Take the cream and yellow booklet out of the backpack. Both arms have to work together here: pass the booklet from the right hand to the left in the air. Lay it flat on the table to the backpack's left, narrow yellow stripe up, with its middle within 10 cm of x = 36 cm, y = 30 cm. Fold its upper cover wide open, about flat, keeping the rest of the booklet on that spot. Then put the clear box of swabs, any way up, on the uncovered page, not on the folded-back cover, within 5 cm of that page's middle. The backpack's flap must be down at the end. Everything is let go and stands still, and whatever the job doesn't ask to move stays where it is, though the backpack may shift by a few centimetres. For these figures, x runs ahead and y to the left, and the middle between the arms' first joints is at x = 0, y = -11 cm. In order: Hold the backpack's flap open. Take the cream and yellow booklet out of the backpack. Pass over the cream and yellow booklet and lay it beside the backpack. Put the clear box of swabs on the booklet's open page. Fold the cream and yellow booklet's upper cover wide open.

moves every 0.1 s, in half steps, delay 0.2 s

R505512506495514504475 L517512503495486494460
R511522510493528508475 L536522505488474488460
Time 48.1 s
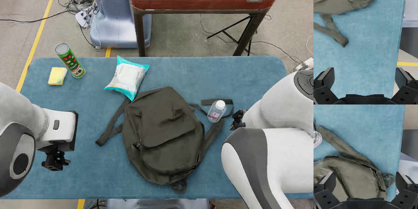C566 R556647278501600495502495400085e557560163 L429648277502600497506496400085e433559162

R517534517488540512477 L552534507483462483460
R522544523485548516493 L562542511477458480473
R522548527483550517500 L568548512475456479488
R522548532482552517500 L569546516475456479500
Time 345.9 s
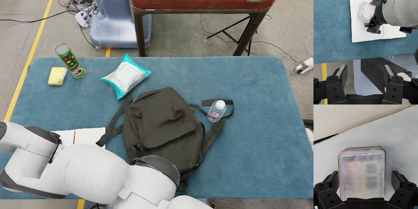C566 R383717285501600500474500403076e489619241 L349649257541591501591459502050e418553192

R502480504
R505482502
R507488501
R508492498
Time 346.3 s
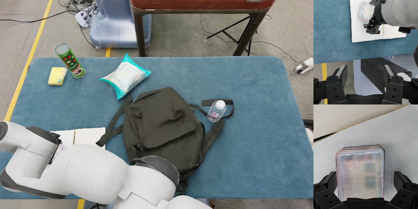C566 R382717285500600500473499404080e489620241 L349649257541591501591459502050e418553192

R510498498
R512502497
R512502497
R509502496
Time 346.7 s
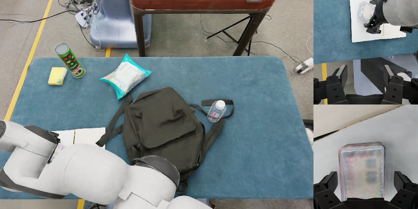C566 R382715286499600500473500404080e489619241 L349649257541591501591459502050e418553192

R507492497
R503482496
R501452497
R499428498
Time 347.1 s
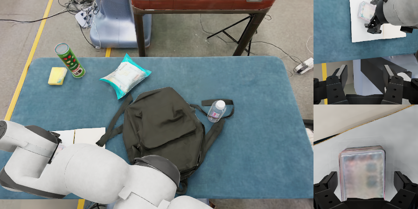C566 R383716286500600499473499404080e489618241 L349649257541591501591459502050e418553192

R504406498
R506396499
R514390498
R523388498
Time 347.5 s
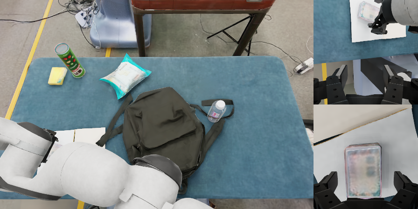C566 R383706286500600499473500404080e490613240 L349649257541591501591459502050e418553192

R530388497
R533388495
R524424495
R514458493
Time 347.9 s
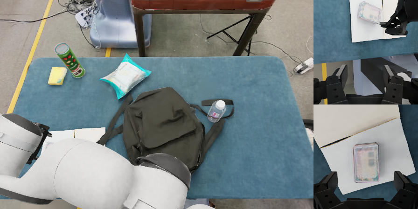C566 R386688287500600500472500404080e494602239 L349649257541591501591459502050e418553192

R505490491
R498510492
R495514494
R492508497
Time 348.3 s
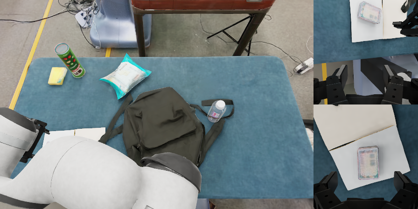C566 R389679286501600500471500404080e497595238 L349649257541591501591459502050e418553192

R489504501
R490502502
R491502504
R491504504
